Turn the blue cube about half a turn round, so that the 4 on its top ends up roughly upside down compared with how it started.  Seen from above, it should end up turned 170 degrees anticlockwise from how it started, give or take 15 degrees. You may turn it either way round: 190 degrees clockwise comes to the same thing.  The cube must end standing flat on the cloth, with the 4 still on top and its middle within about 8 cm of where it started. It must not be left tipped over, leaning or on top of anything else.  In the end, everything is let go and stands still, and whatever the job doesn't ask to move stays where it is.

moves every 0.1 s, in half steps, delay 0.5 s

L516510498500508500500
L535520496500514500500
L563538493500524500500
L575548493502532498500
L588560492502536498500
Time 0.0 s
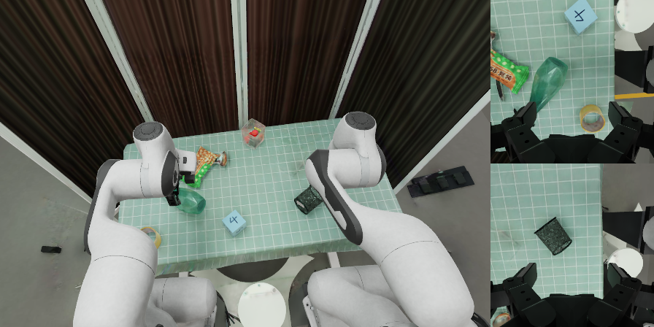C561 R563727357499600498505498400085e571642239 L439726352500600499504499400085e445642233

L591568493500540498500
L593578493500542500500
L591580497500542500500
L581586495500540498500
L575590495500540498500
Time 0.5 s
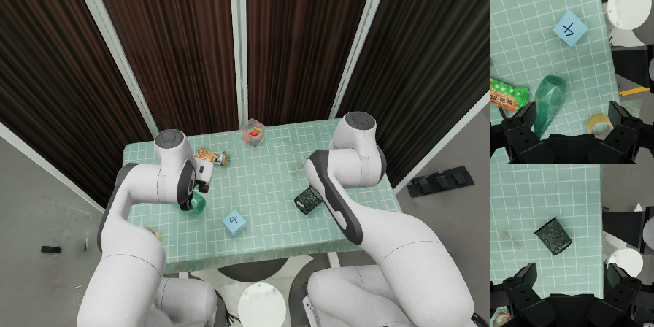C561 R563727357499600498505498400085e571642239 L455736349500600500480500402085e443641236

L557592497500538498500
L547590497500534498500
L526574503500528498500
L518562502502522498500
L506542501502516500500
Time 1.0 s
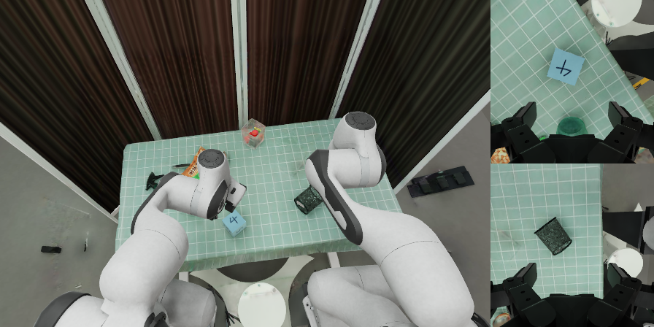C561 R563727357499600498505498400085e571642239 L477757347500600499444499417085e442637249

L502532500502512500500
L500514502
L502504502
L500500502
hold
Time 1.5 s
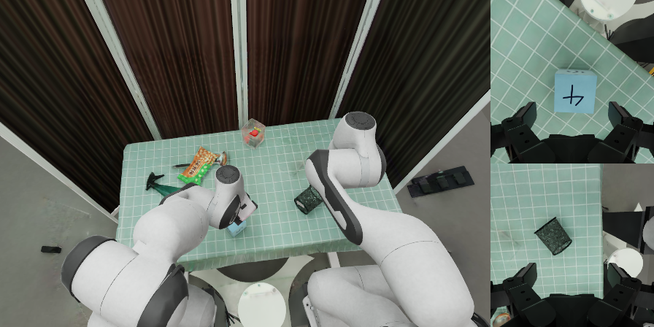C561 R563727357499600498505498400085e571642239 L484775347500600500426500433085e447634267

L494530501
L488558501498498500500
L488562501
L494552503
L502540504
L500534502
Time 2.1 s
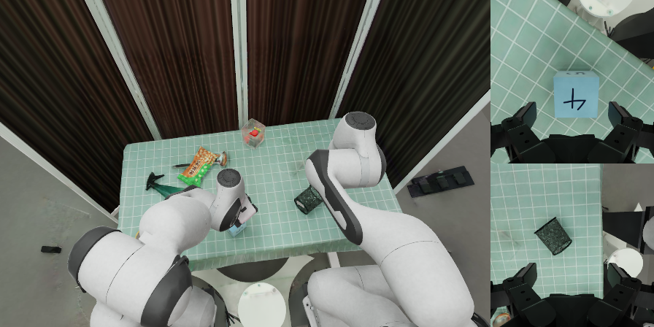C561 R563727357499600498505498400085e571642239 L484777347500600500424500435085e449634271

L500534504
L499524506
L500520502
L500518502
L500512502
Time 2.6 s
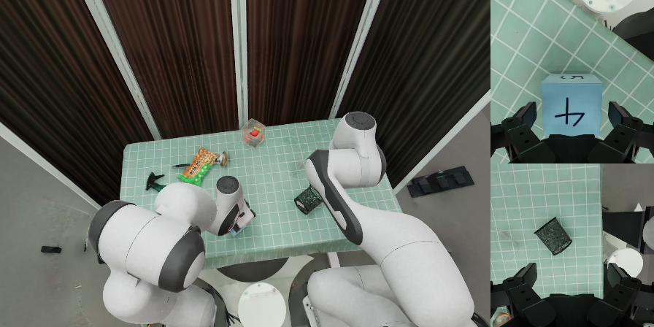C561 R563727357499600498505498400085e571642239 L482790346500600499424500435085e453636285

L500508502500500500460
L500506502500500500460
L500500504500500500460
L500500502500500500460
L500500500500500500460
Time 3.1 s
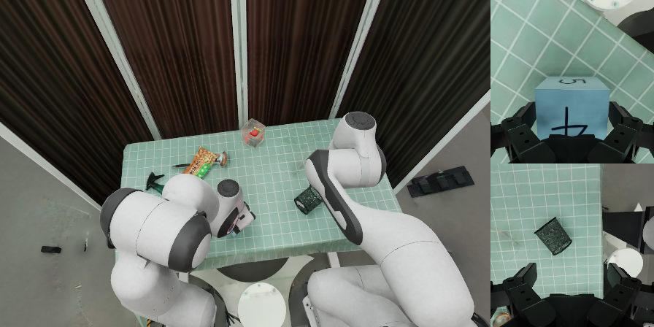C561 R563727357499600498505498400085e571642239 L482795346500600499424500435085e454638292

L500502500500500500460
L498502500500500500460
L498500500
L500500500
L500502500
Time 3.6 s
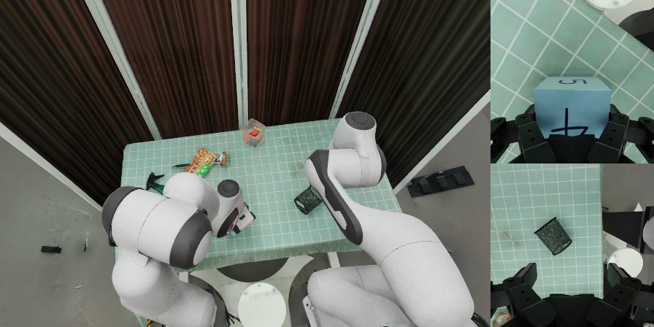C561 R563727357499600498505498400085e571642239 L482796347500600499424500435066e455639293

L498502500
L498484500
L500464500
L500468500
L498486498
L498508498
L500506500
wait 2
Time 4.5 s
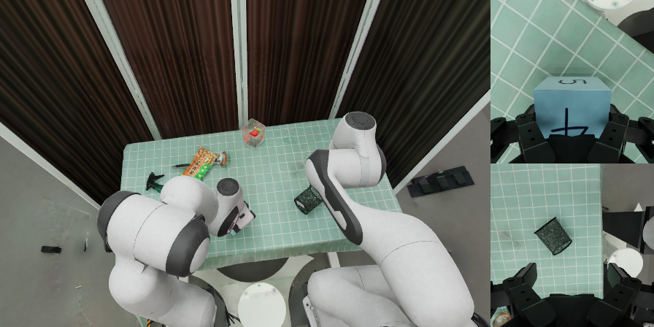C561 R563727357499600498505498400085e571642239 L482792347500600500424500435066e454638290

hold
L500500502500472500490
L500500502500444500490
L500500500500416502490
L500500500500396502490
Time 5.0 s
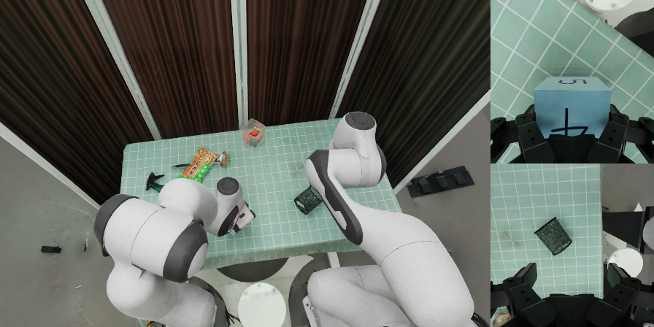C561 R563727357499600498505498400085e571642239 L482791347500600499424500435066e453637288

L502500498500388500490
L502500498500384500490
L502500498500386500490
L502500498500384500490
L502500498500382500490
L502500498500380500490
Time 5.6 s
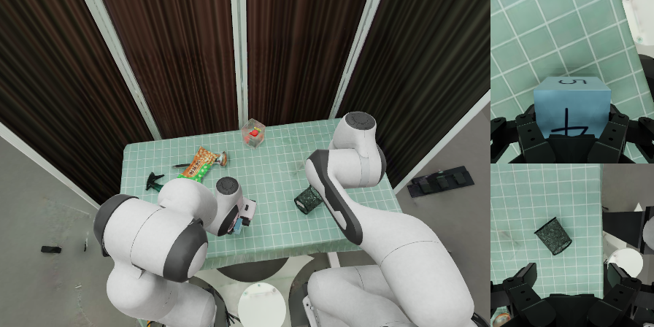C561 R563727357499600498505498400085e571642239 L482791347500600499492500400066e453637288

L502500498500380502490
L502500498500378502490
L502500498500372502490
L500500500500368502490
L500500500500384500490
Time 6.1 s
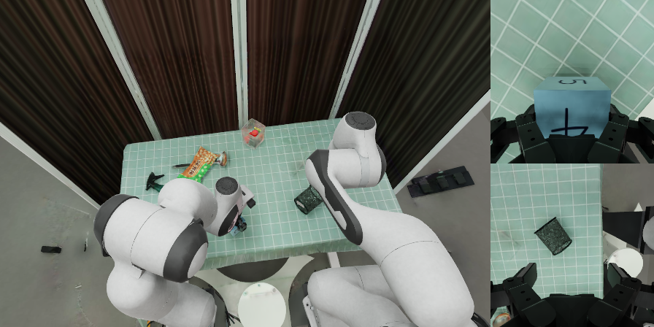C561 R563727357499600498505498400085e571642239 L482791346501600500579499439066e453637288

L500500500500400500490
L502506498502446500490
L502512498502488502490
L500514500
L498514502
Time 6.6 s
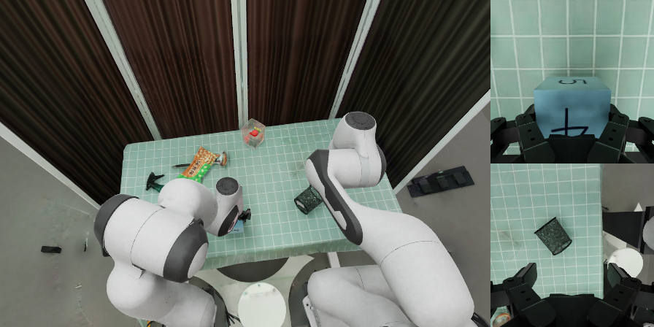C561 R563727357499600498505498400085e571642239 L482791346500600500595500530066e453637288

L502514502
L500512500
L500514502
L500514502
L502514502
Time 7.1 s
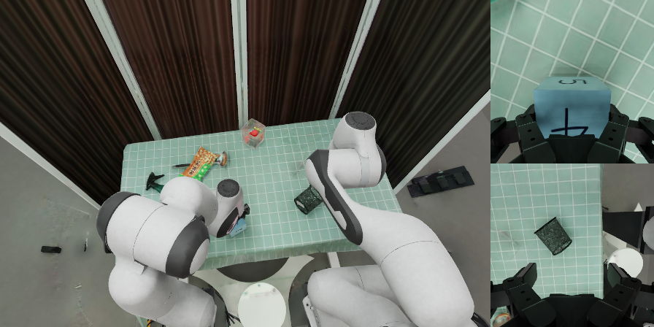C561 R563727357499600498505498400085e571642239 L482793346500600500586500551066e454638290

L502508500
L500500500
hold
hold
hold
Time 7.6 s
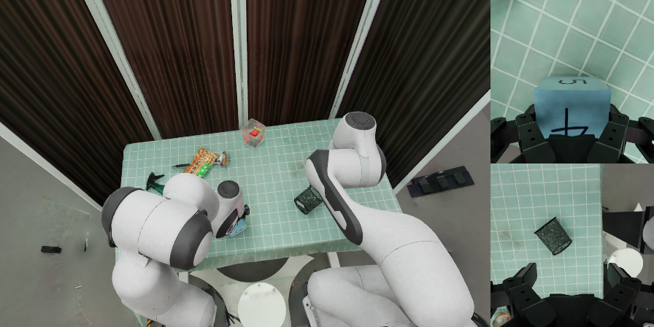C561 R563727357499600498505498400085e571642239 L482796346499600501586500551066e455639293

L500500500500500500519
L500500500500500500519
L500500500500500500519
L500500500500500500513
L500500500500500500505
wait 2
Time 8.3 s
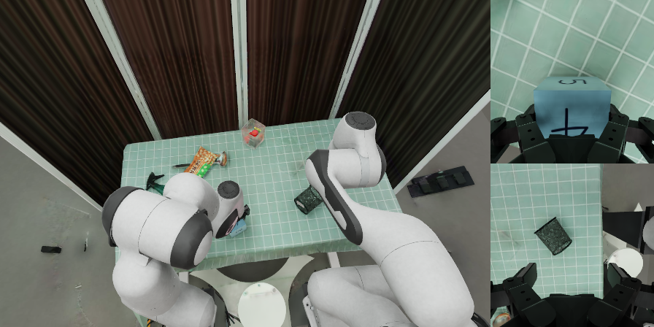C561 R563727357499600498505498400085e571642239 L482796346499600501586500551072e455639293

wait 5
L500476500
L500452500
L500414498
L498398496
L498400496
L498412496
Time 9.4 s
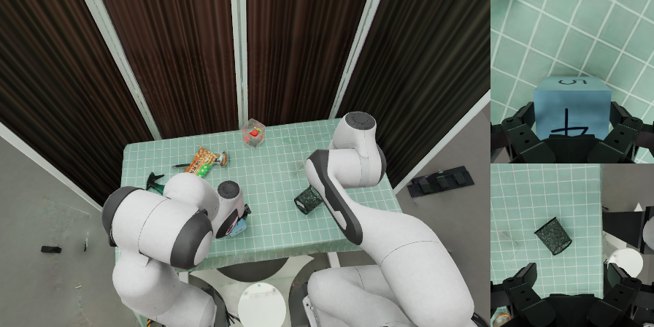C561 R563727357499600498505498400085e571642239 L482796346500600501586500551084e454638291

L498456498
L498488498
L498510498
L500504502
hold
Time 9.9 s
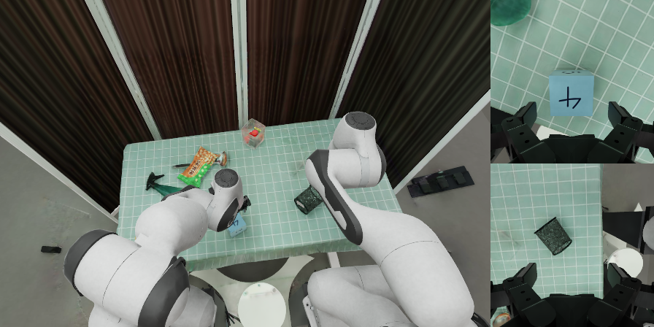C561 R563727357499600498505498400085e571642239 L482772346500600501586500551084e447634268

hold
hold
hold
hold
hold
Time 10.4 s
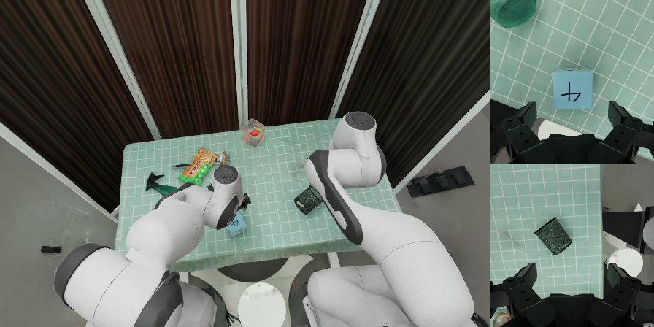C561 R563727357499600498505498400085e571642239 L482770346500600501586500551084e445634263

hold
hold
hold
hold
hold
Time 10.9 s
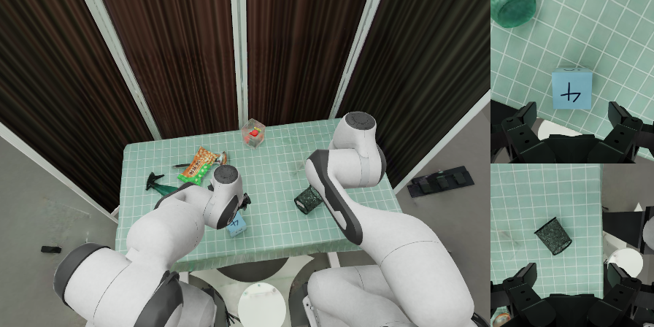C561 R563727357499600498505498400085e571642239 L482770346500600501586500551084e445634263

hold
hold
hold
hold
hold
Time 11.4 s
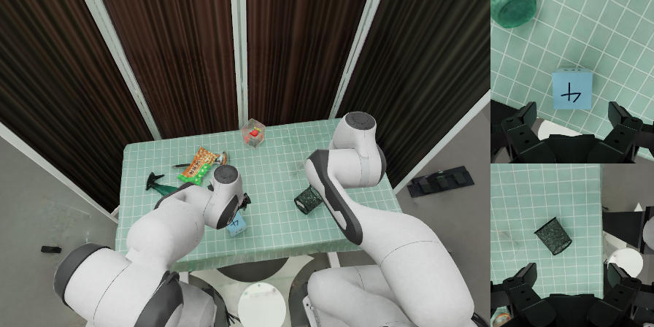C561 R563727357499600498505498400085e571642239 L482770346500600501586500551084e445634263

done
